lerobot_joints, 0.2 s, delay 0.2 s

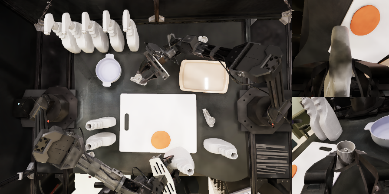R joints -38 41 4 97 74 -114, 132 63 96, -62 78 -11, 75 54 -37, 30. L joints -30 41 -37 -155 -77 -58, -209 -81 132, 26 -36 -90, 90 44 8, 38. Camera 2 -16 856, 7 7 -100, 1 -100 -7
{"right_j1.pos": -37.7, "right_j2.pos": 40.9, "right_j3.pos": 4.4, "right_j4.pos": 97.1, "right_j5.pos": 74.4, "right_j6.pos": -113.9, "right_grip.pos": 51, "left_j1.pos": -30.2, "left_j2.pos": 41.1, "left_j3.pos": -37.4, "left_j4.pos": -155.1, "left_j5.pos": -77.4, "left_j6.pos": -58.3, "left_grip.pos": 66}

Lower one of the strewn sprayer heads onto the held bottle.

{"right_j1.pos": -36.8, "right_j2.pos": 35.1, "right_j3.pos": 9.1, "right_j4.pos": 100.6, "right_j5.pos": 76.7, "right_j6.pos": -95.3, "right_grip.pos": 0, "left_j1.pos": -29.3, "left_j2.pos": 34.7, "left_j3.pos": -28.9, "left_j4.pos": -153.7, "left_j5.pos": -85.1, "left_j6.pos": -73.7, "left_grip.pos": 0}
